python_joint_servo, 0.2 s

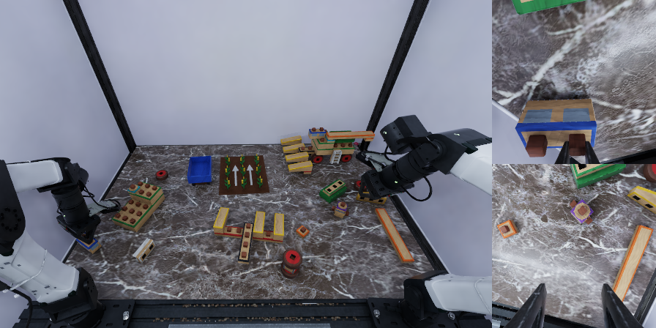R joints 19 64 65 -66 0 0, 241 -329 201, 39 12 -91, 27 -96 0, 43. L joints 18 87 53 -63 -8 49, 191 490 55, -16 8 -98, -49 -87 1, 13. Camera -179 3 660, 76 1 -65, 0 -100 -1
right.servo_j([0.327, 1.122, 1.131, -1.157, 0.008, -0.001])
right.gripper.move(0.043)
left.servo_j([0.320, 1.524, 0.921, -1.096, -0.135, 0.858])
left.gripper.move(0.013)

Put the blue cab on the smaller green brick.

right.gripper.move(0.044)
left.servo_j([0.251, 1.556, 1.228, -1.334, -0.138, 1.008])
left.gripper.move(0.000)
